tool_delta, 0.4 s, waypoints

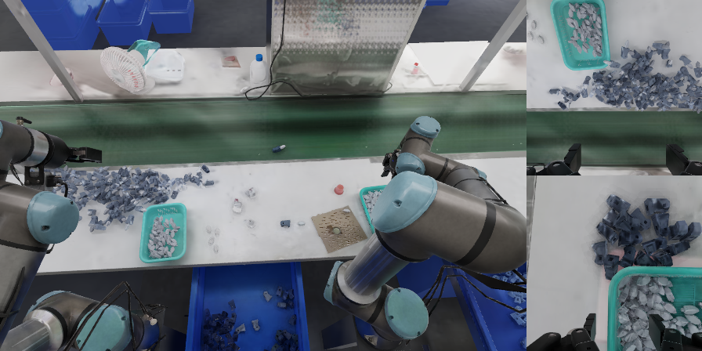R 482 942 586, 0 100 0, 15 0 -99, 59. L -467 618 450, -1 88 48, -100 1 -4, 87. Camera 1047, 1 84 55, 100 -1 0

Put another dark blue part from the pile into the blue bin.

R651561490500500511499 L500500500500500500501
